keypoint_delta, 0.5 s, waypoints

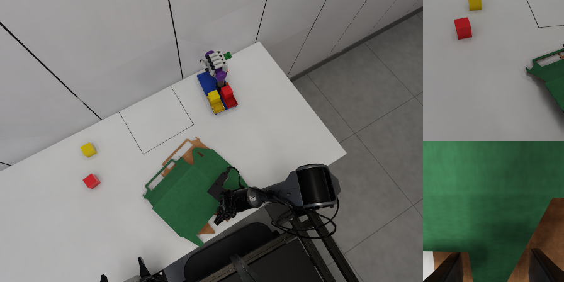R 65 1004 71, 1 100 1, 64 -1 77, 44. L -246 791 -119, -37 54 76, 91 3 42, 100. Camera 1038, 0 95 31, 100 0 0

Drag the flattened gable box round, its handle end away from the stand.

R500502500513499520479501480 L500500500
